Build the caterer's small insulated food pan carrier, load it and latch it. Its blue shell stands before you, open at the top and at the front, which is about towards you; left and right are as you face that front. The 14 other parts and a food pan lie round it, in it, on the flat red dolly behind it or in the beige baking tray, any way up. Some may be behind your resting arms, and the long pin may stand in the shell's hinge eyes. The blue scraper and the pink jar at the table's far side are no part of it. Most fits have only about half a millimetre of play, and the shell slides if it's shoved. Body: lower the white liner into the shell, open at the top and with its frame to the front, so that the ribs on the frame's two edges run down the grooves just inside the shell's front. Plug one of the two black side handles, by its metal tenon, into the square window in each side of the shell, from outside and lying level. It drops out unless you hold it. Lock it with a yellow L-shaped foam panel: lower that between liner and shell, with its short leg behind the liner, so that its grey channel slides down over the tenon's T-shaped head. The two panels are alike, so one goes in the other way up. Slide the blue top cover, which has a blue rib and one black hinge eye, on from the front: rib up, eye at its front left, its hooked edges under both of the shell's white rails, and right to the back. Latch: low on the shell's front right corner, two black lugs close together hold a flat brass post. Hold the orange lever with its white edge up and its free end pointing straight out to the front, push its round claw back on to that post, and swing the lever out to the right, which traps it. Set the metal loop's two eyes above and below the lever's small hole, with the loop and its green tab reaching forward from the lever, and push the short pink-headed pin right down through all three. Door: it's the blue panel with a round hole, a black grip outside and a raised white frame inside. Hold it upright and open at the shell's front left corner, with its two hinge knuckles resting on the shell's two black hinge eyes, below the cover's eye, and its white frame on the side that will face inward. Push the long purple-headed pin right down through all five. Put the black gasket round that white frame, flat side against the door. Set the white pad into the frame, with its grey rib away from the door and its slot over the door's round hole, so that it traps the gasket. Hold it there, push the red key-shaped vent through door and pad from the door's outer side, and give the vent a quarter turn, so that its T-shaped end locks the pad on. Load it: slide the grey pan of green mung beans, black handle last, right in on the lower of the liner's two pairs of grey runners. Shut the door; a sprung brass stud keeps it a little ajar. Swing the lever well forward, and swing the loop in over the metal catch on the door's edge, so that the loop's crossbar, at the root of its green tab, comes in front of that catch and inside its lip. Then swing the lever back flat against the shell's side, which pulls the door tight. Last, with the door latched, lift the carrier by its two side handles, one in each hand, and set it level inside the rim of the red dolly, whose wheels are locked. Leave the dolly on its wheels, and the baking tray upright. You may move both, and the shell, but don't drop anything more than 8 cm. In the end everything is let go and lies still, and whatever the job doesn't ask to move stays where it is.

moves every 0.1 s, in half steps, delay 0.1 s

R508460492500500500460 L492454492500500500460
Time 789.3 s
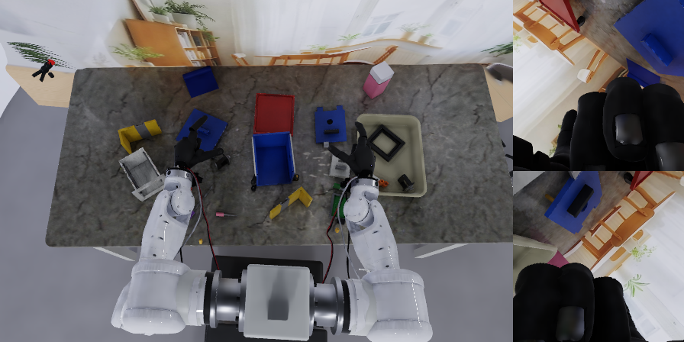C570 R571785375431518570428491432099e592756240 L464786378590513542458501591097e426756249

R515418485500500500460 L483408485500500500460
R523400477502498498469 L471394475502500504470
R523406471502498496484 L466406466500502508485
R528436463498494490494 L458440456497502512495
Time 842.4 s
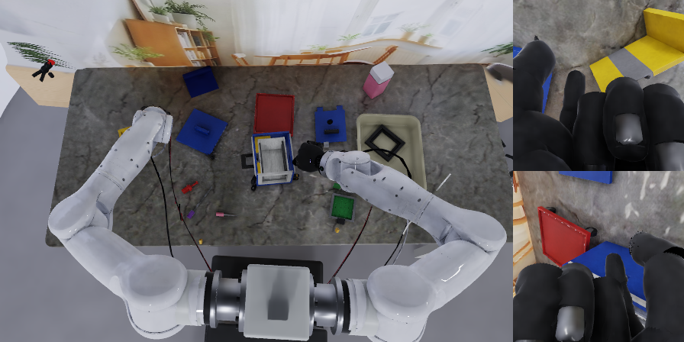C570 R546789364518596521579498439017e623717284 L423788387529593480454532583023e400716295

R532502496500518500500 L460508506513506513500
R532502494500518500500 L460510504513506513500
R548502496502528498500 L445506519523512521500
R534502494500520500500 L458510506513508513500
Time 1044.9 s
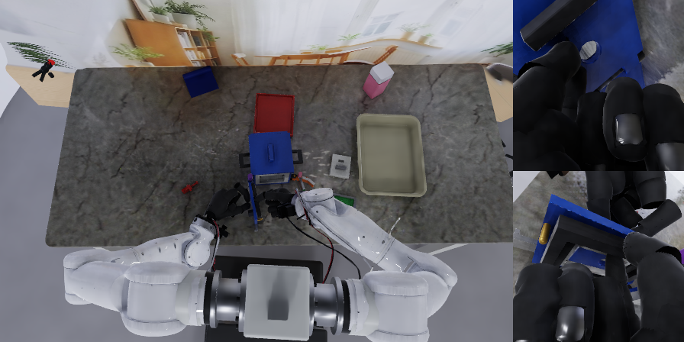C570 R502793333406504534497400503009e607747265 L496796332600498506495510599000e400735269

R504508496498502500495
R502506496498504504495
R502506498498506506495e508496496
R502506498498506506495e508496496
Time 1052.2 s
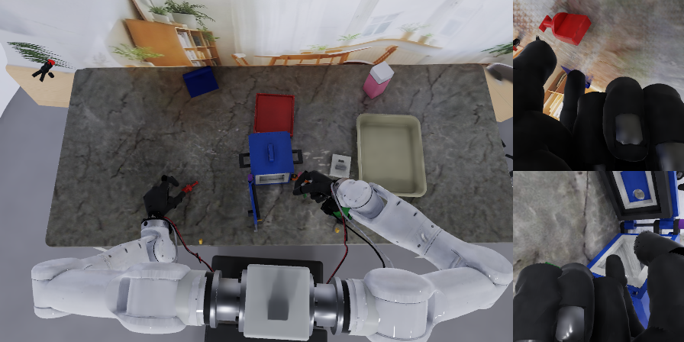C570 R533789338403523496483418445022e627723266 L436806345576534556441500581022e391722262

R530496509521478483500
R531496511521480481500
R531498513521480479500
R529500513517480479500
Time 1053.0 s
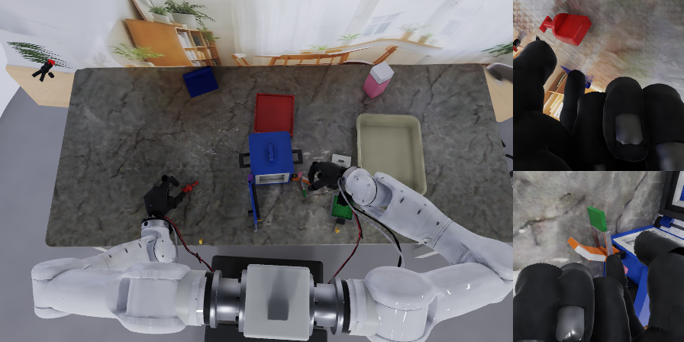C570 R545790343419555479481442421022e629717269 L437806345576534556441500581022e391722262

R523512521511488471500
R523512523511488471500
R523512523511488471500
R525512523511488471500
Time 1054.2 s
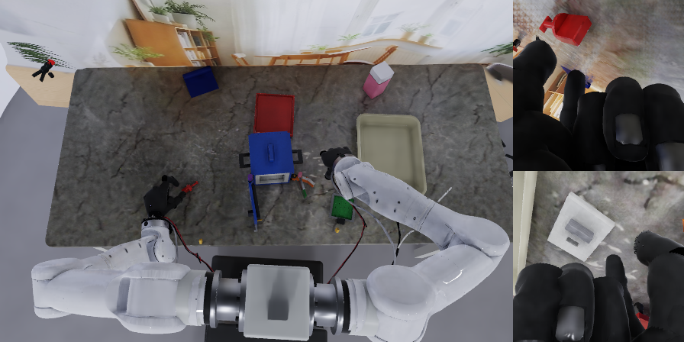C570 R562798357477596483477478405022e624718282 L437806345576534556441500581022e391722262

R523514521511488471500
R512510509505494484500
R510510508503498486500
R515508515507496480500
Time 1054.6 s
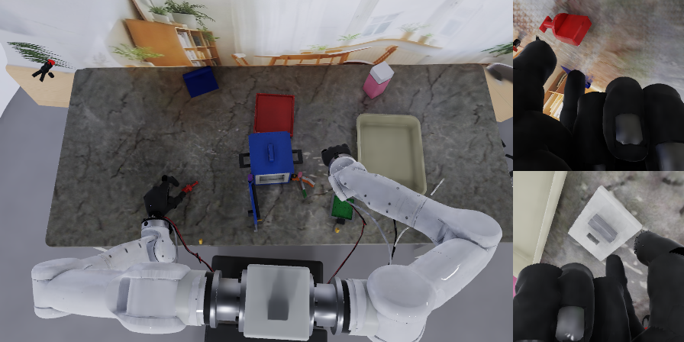C570 R566801361495599488480487403022e621718286 L437806345576534556441500581022e391722262

R513510511507496482500
R506508506504498490500
R506508504504500490500
R506506510505500488500
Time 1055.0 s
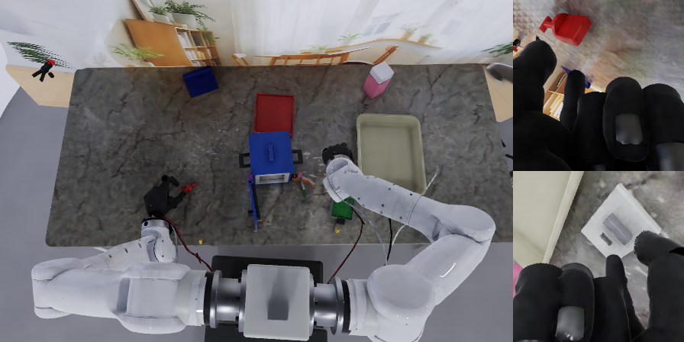C570 R568802363506600492480494402022e619718289 L437806345576534556441500581022e391722262

R506508508503498488500
R508506510503500486500
R508506508505500488500
R500504504504498494500
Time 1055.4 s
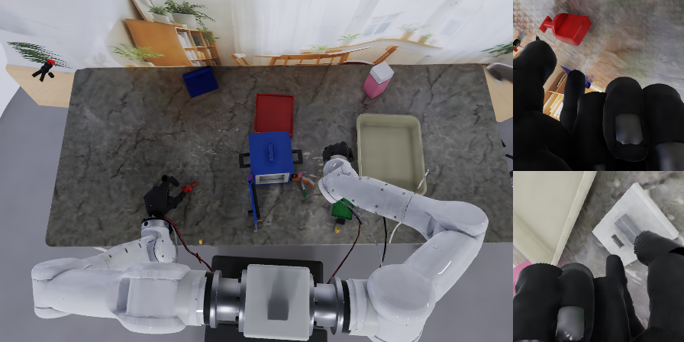C570 R570803365515599496480499402022e617719291 L437806345576534556441500581022e391722262

hold
hold
hold
hold
R498520502500500500490 L510512506500500500491
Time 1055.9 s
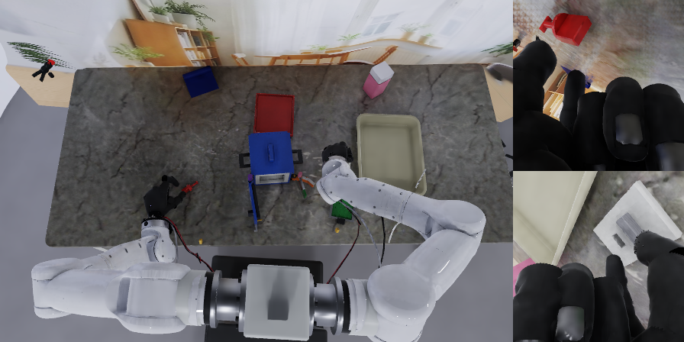C570 R570804365517598497480500402022e616720292 L437806345576534556441500581022e391723262

R498536504498500500490 L517520511500500500491
R498538498 L515518513
R498532498 L506516510
R498528496 L504516508
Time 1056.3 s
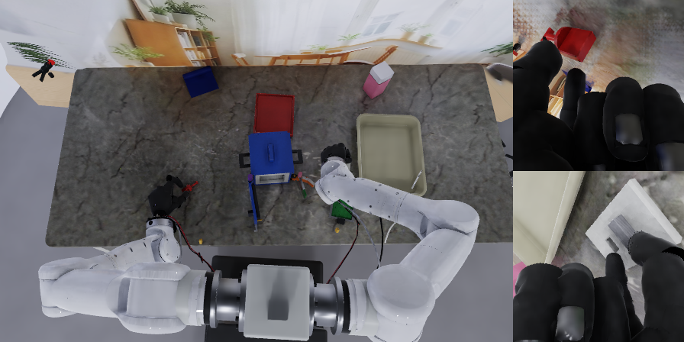C570 R570809366517598496480500402015e614722293 L439809346576534555441500581016e393726262

R500524496 L504516506
R500520496 L504512504
R500512496e498516490 L502506502
R500506496e500512490 L502506504
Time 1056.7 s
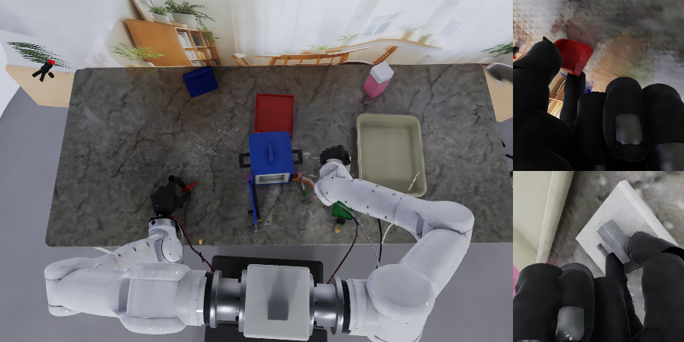C570 R570813366517598497480500402015e613724293 L440812347576534556441500581016e395729263

R500508494 L502510504
R500506494 L502514504
R500506494 L502512504
R500506494 L500506504
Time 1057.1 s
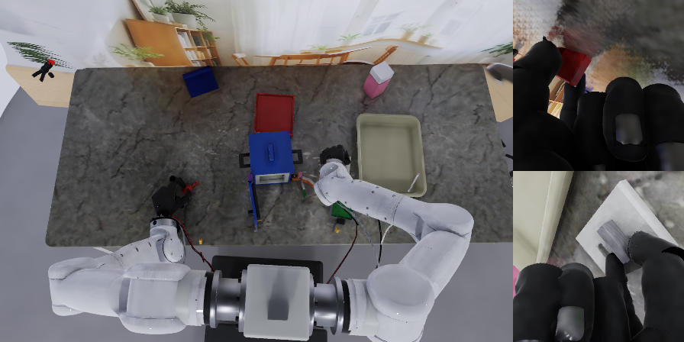C570 R570813366517598497480500402015e612725292 L441814347576534556441500581016e396731263

R500506494
R500506494
R500506494
R500506494
R500506494
R500506494
R500506494
R500506494
R500506494
R500506494
R500506494
R500506494
R500506494498500500486 L500500500500502498484
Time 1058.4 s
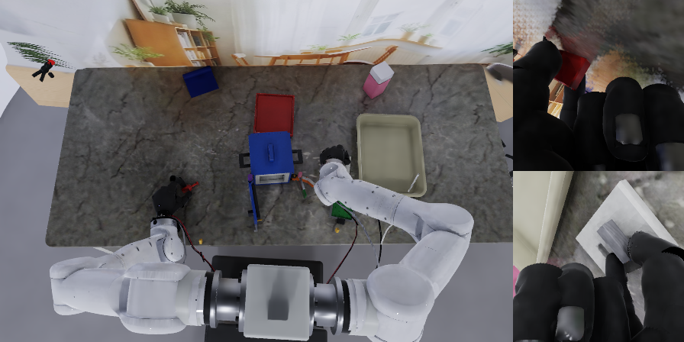C570 R570813366517598497480500402015e612725292 L441815347576534556441500581016e396731263

R500506494498500500486 L500500500500502500484
R502504496500500500495
R502504496500500500495
R502504496
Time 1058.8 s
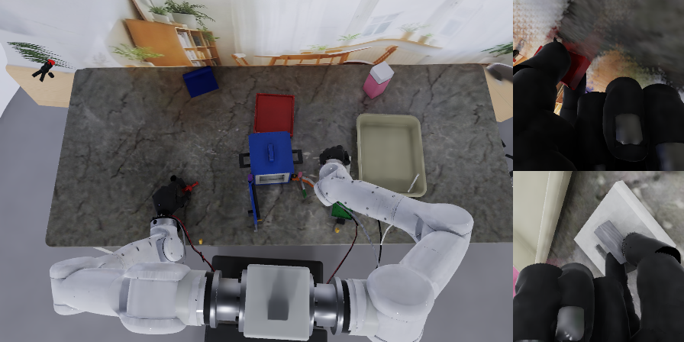C570 R570813366517598497480500402008e612725292 L441815348576534555442500581007e396731263

R502504496
R502504496
R502504496
R502504496
R502504496
R502504496
R502504496
R502504496
R502504496
R502504496
R502504496
R502504496
R502504496
R502504496 Le505510472
R502504496 Le511520445
R502504496 L494502496e519526433
R502504496 L494502496e525528429
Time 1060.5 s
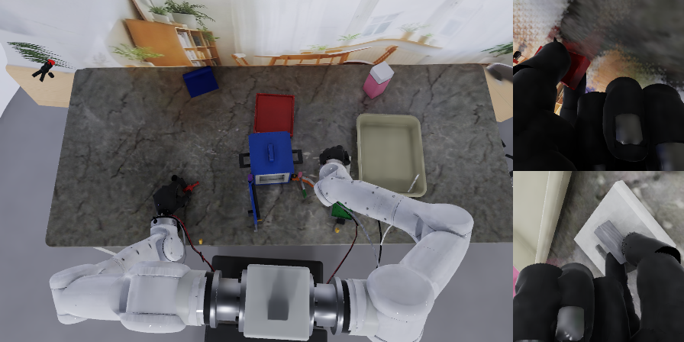C570 R570813366517599497480500402008e612725292 L442814348577534554442499582007e398734258

R502504496 L496508490e530530424
R502504496 L493514484e536530420
R502504496 L489514483494498502496e544532418
R502504496 L485508487e554534415
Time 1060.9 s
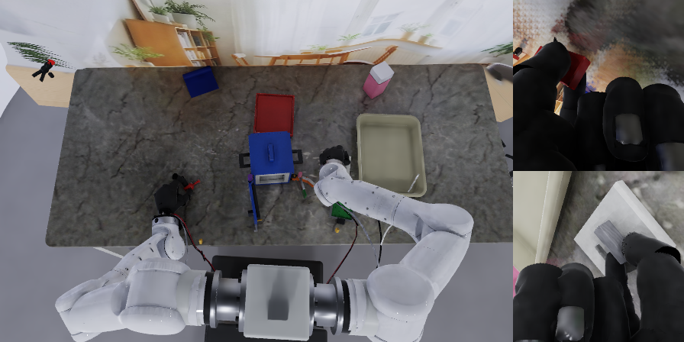C570 R570813366517599497480500402008e612725292 L443814349577532555442500581007e402739248

R502504496 L483506489e564538413
R502504496 L480506491e574538414
R502504496 L471508487496496504496e578536420
R502504496 L465512484496496506496e583534426
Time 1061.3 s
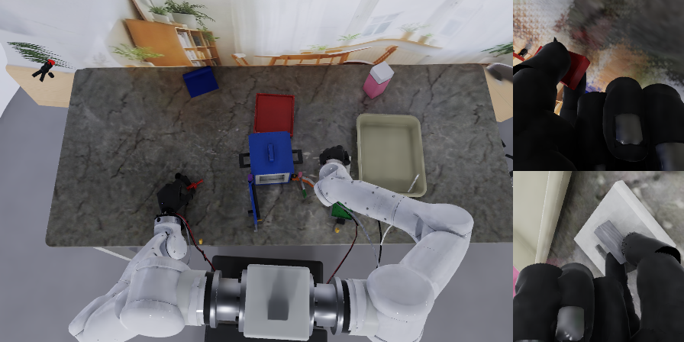C570 R570813366517599497480500402008e612725292 L445813349578531554443500582007e411744239

R502504496 L469514485494496506496e587532436
R502504496 L471516485494494506496e588530448
R502504496 L469516483494494506496e588526454
R502504496 L467520478492496506496e578520460
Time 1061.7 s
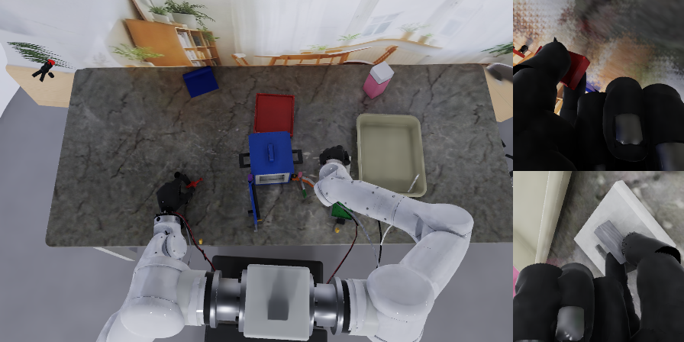C570 R570813366517599497480500402008e612725292 L444812350578530555443499582007e422750231

R502504496 L475518481492498506496
R502504496 L483516485494498504496
R502504496 L493510488
R502504496 L498506492
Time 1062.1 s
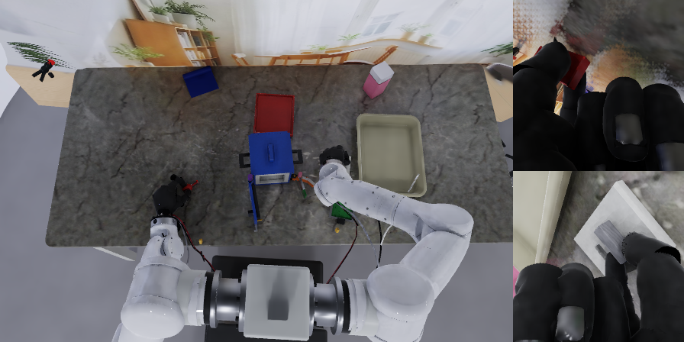C570 R570813366517599497480500402008e612725292 L441814348576533556441500581007e429751228

R502504496 L498504496
R502504496
R502504496
R502504496
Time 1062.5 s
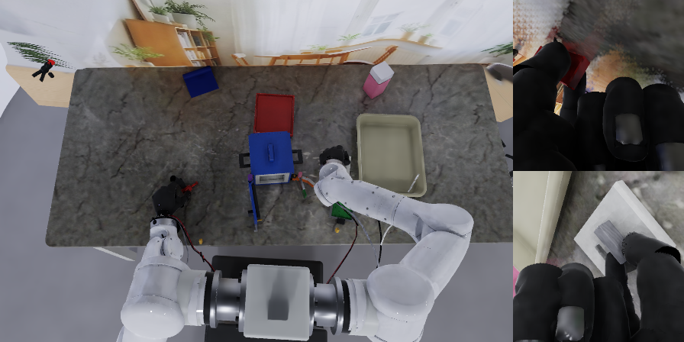C570 R570813366517599497480500402008e613725292 L441815348576534555441500581007e431752227

R502504496
R502504496
R502504496
R502504496
R502504496
R502474498 L500470500
R502446498 L498438498
R492428498502498506496 L513430483502506502496
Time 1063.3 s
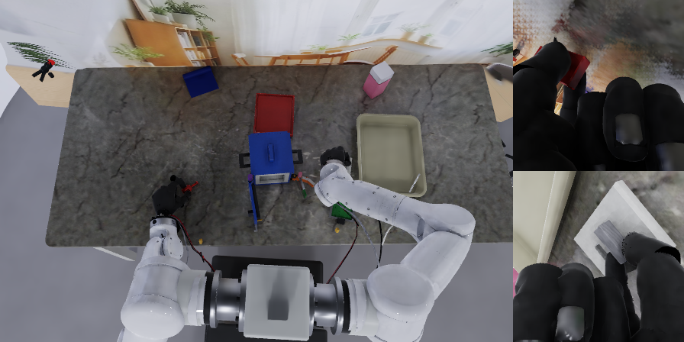C570 R570811365517598495480499402008e614724291 L441811347577534555441501581007e431751225

R486428491503498512496 L530444466502512502496
R481442475503498516496 L544466456500516502496
R476452469505496520496 L548476452500518502496
R474460463503496522496 L552482449500518500496
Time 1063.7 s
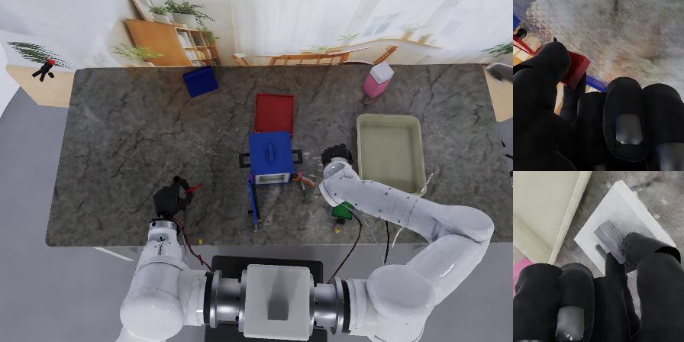C570 R567799361509600496481497402008e620719288 L447801341581534548449499586007e428745217

R487476477503498512496 L532490466500512500496
R485474477503498512496 L532490466500512500496
R478466467501496520496 L542484458500516500496
R476460461503496522496e528490451 L552482449500518500496
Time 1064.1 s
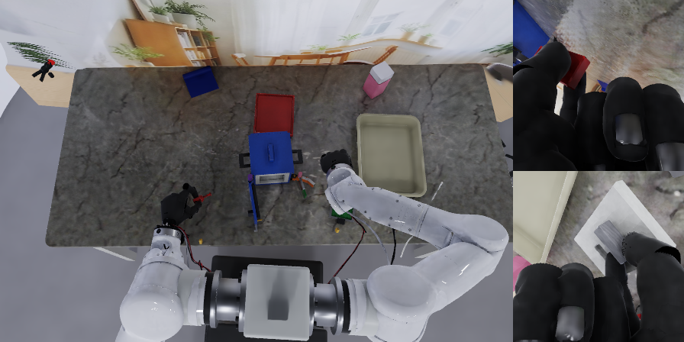C570 R563794354497600496484496401008e624716282 L455798333585534540458499591007e426740213

R487474479503498512496e516498467 L531490470500510500496
R485480479501498512496 L533490468500512500496
R481474477503496518496 L544484458500516500496
R479472471503496518496 L552482449500518500496
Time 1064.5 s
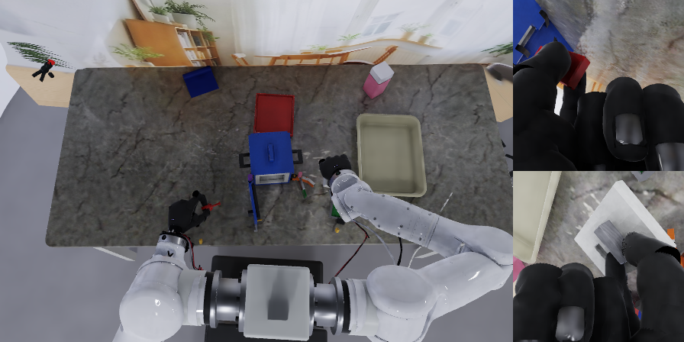C570 R560790348486599496486494401008e628715275 L463795325588535531467499594007e424736209

R489482483502498510496 L531488468500512500496
R483486489503498514496 L531488468500512498496
R473486487501496520496 L544484458500516500496
R471486483501496522496 L552482449500518500496
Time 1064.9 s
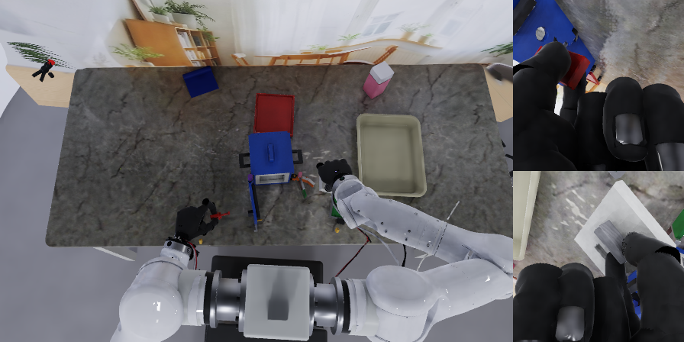C570 R556787344474597496489493401008e631713271 L471793317591535522477499597007e423731206

R484490491503498512496 L533488468500510498496
R478494491503496518496 L512496489
R459494490503494530496
R459498488502496532496
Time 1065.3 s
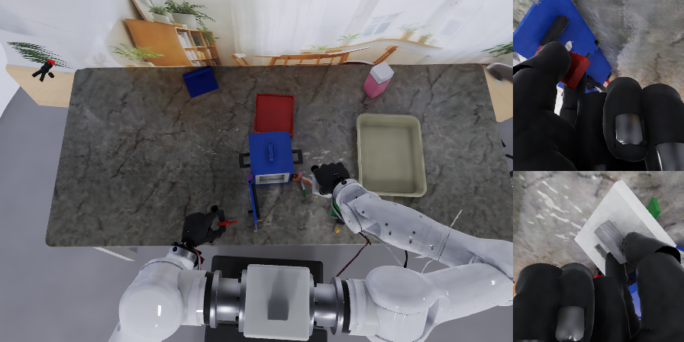C570 R549785341460591496494493400008e632712267 L476791312592535517483499598007e422729205

R461500490501496530496
R461498490501494530496
R459498488502494532496
R457500490502496532496
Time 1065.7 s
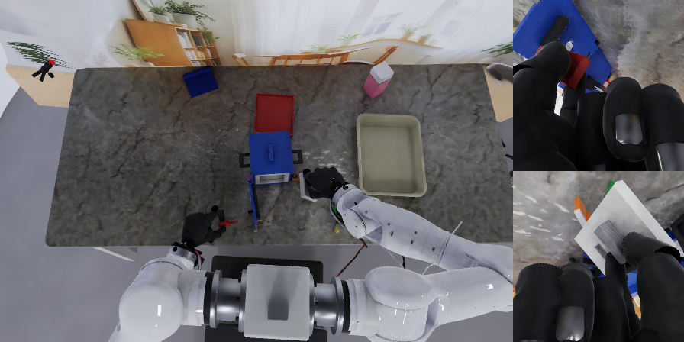C570 R540785338439579494500492400008e632714265 L476791312592535516483499599007e422729205

R457502488501496530496
R455502488502494532496
R455504486500494534496
R457512486500496532496
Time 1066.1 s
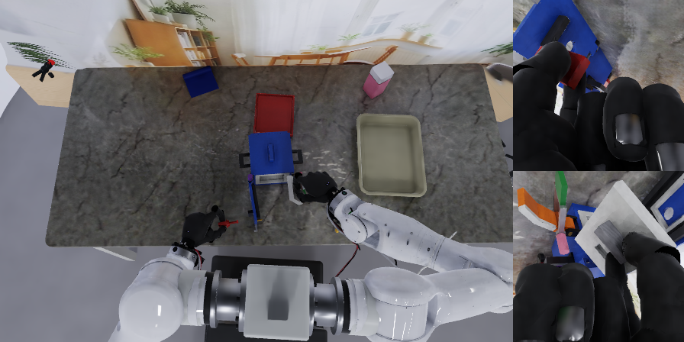C570 R531785335422562492505494400008e630718264 L476791312592535516483499599007e421728205

R457520486501496530496
R457530486501494530496
R457536488499494530496
R461540490499496528496e462560498
